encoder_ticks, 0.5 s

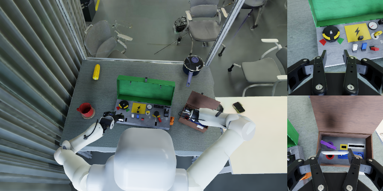R joints -106 -45 149 -103 -69 36 -16, 446 -350 189, 52 -19 -83, -35 -94 0, 60. L joints -25 36 -45 -120 -51 42 -70, 407 168 185, 60 -16 -78, -25 -97 0, 41. Camera -22 -19 1273, 47 2 -88, 5 -100 1
844,1542,3739,876,1265,2456,1869,60,1762,2457,1531,680,1463,2531,1256,41

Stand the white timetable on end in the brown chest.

895,1438,3742,1024,1418,2362,2015,19,1762,2457,1531,680,1463,2531,1256,41
